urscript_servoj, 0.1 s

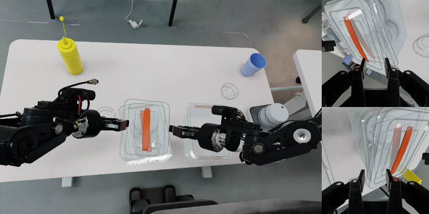R joints 94 -13 -22 113 -16 -28 -27, 303 21 197, 38 51 -77, -8 85 52, 41. L joints -84 55 35 -96 58 -15 -20, 328 201 195, 21 -65 -73, 33 75 -57, 40. Camera 138 200 851, 34 -18 -92, -7 -98 17
servoj([1.6370, -0.2306, -0.3818, 1.9736, -0.2848, -0.4953, -0.4745]) # right
rq_move(136) # right
servoj([-1.4619, 0.9654, 0.6181, -1.6695, 1.0132, -0.2657, -0.3526]) # left
rq_move(137) # left

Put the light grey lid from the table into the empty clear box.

servoj([1.6498, -0.3471, -0.3787, 2.0272, -0.2229, -0.4414, -0.4956]) # right
rq_move(19) # right
servoj([-1.4837, 0.9752, 0.6176, -1.6524, 1.0450, -0.2660, -0.3533]) # left
rq_move(20) # left
